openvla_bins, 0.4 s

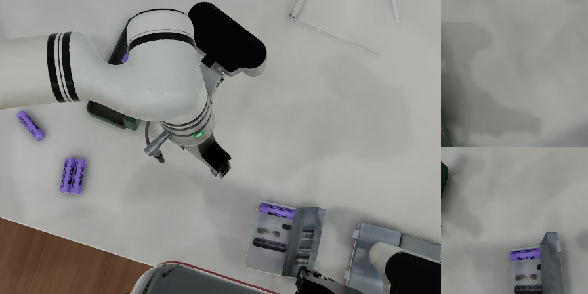R 115 169 945, -35 -23 91, 87 29 41, 9. L -25 8 932, 7 26 96, 75 62 -22, 49. Camera 1017, 0 -23 -97

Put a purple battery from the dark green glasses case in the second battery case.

128 128 128 128 128 128 14 153 154 139 125 118 74 169
